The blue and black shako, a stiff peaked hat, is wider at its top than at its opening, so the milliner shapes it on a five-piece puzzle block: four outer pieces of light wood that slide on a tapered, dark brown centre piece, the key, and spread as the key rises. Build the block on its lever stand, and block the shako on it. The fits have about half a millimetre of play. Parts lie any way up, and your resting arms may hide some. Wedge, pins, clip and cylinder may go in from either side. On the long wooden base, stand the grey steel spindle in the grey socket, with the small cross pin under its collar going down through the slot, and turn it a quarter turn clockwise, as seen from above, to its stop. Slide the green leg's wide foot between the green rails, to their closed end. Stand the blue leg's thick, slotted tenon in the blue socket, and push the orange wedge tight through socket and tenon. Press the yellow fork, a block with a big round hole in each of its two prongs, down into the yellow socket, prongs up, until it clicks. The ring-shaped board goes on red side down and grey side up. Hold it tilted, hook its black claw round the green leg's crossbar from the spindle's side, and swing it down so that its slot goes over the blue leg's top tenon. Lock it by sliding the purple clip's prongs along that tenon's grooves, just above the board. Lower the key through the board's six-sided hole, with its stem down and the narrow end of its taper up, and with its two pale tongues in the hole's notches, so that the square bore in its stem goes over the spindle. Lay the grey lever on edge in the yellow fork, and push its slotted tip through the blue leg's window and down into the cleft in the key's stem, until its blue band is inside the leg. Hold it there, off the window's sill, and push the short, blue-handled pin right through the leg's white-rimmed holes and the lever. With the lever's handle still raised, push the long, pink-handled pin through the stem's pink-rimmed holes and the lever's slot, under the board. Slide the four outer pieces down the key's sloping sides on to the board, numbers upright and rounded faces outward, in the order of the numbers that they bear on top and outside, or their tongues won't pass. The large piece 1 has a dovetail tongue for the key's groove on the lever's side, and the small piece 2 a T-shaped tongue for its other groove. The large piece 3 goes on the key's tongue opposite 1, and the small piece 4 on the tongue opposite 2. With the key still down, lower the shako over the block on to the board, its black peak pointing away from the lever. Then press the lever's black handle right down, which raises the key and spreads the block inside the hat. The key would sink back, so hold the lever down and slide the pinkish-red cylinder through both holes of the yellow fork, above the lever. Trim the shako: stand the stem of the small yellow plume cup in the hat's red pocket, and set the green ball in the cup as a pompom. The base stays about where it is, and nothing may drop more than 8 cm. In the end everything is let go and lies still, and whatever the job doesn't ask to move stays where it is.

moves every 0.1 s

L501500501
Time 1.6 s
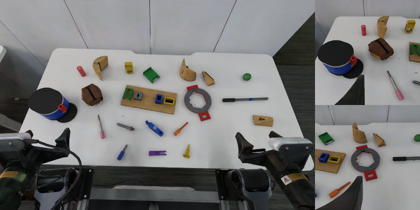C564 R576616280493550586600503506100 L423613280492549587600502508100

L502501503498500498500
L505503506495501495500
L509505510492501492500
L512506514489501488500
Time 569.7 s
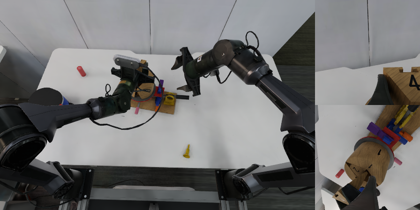C564 R520622335454585525528541414071 L485624355522526594597501477055

hold
hold
L501500500
L500500500
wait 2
L499501501
L499502500
L499503500
L499503499
L499505498
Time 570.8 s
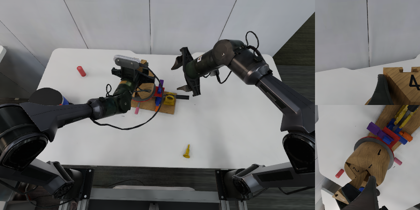C564 R520622335454585525529541414071 L485624355522525594597501477055

L499506498
L499507497
L500507497
L500507496
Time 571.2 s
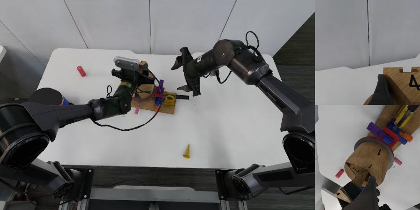C564 R520622335454585525529541414071 L485625354522525594597501478054

L500506497
L500505498
L500503499
L499503499
L499503498
L499504499
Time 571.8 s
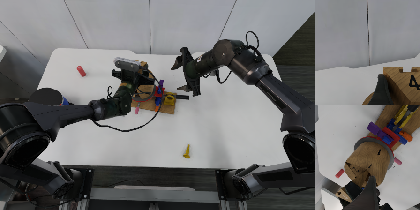C564 R520622335454585525529541414071 L485626354522525594597501477054

L499503499
L500502499
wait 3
L500502499
L500505498
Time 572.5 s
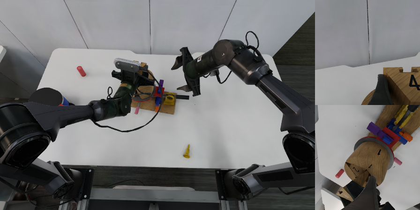C564 R520622335454585525529541414071 L484627353522526594597501477054

L500507498
L500508497
L500509497
L500509497
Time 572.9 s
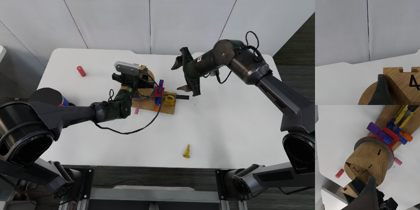C564 R520622335454585525529541414071 L484629352522526594597501477054

L500506498
L500505498
L500505497
L500506497
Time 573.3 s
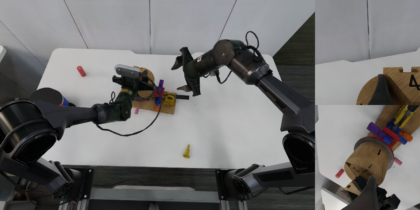C564 R520622335454585525529541414071 L484632351521526594597501477054

L500505498
L500504498
hold
hold
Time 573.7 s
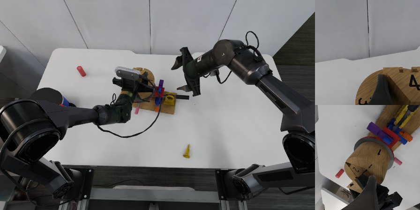C564 R520622335454585525529541414071 L484634351521526594597501477054

hold
hold
hold
hold
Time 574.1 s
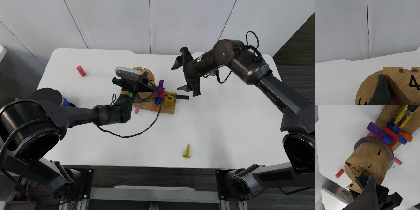C564 R520622335454585525529541414071 L484634351522525594597501477054

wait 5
L500501500
L500503499
L500504499
L500504499
